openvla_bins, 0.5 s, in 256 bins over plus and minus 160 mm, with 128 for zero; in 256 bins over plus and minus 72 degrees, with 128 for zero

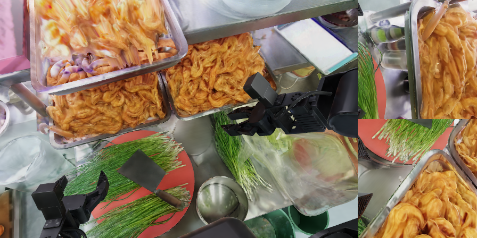R 155 11 715, -51 11 86, 52 -75 40, 40. L -281 162 690, -10 -48 87, 99 -12 4, 103. Camera 1029, 0 -44 -90

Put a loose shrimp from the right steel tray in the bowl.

139 46 106 132 124 130 98 128 128 128 128 128 128 255
